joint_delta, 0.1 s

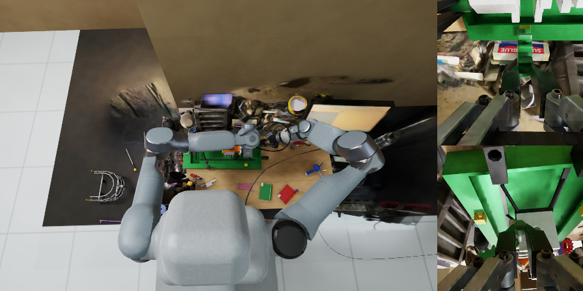R joints -147 -42 55 76 -114 -28 40, 434 -241 244, 1 69 -73, -100 4 3, 10. L joints -8 -90 67 -80 44 -3 74, 482 -176 281, 39 -10 -92, 6 100 -8, 12. Camera 60 -28 1460, 29 0 -96, -3 -100 -1

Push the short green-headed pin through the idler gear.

R491501518488499506511490 L500500500500500500500488
